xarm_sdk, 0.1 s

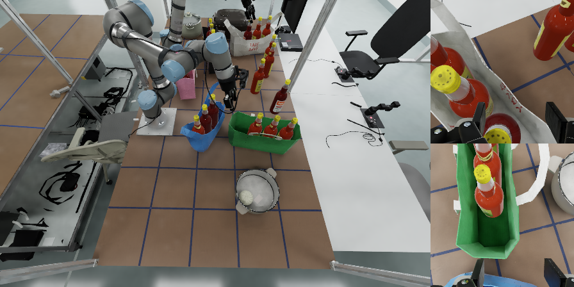R 511 -531 372, 30 -7 -95, -24 -97 0, 66. L 721 499 288, 50 -24 -83, -43 -90 0, 65. Camera 425 -1127 1007, 0 50 -86, 100 2 1
right.set_servo_cartesian([511.4, -530.7, 372.1, 180.0, -17.7, -13.8])
right.set_gripper_position(636)
left.set_servo_cartesian([721.4, 499.2, 288.2, 179.9, -33.9, -25.5])
left.set_gripper_position(632)

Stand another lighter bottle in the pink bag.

right.set_servo_cartesian([511.5, -530.6, 372.2, 179.9, -17.7, -13.7])
right.set_gripper_position(645)
left.set_servo_cartesian([723.4, 437.6, 342.4, 179.9, -32.9, -27.5])
left.set_gripper_position(636)
